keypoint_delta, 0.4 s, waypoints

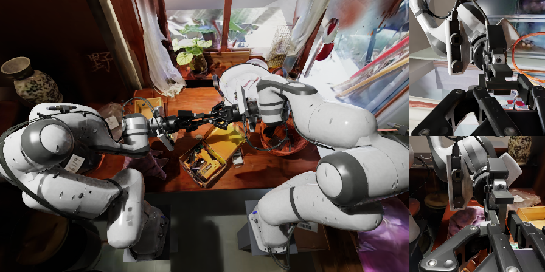R 5 775 534, -97 24 -5, -5 1 100, 21. L -7 778 533, 97 -22 5, 22 98 1, 46. Camera 1105, 0 87 50, 100 0 0

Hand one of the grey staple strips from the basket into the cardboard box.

R545483507510523494505519484 L463501501492483490515560489
